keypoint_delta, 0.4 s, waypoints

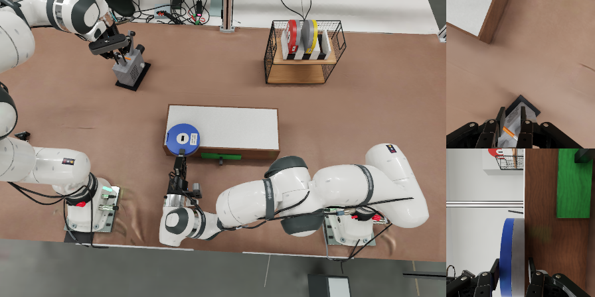R -153 998 411, 8 -1 100, 2 100 1, 42. L -394 819 736, 0 100 -1, -92 0 -39, 26. Camera 1116, 1 92 40, 100 -1 0

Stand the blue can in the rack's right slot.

R499497504498545500495460499 L500500500504500502496500498
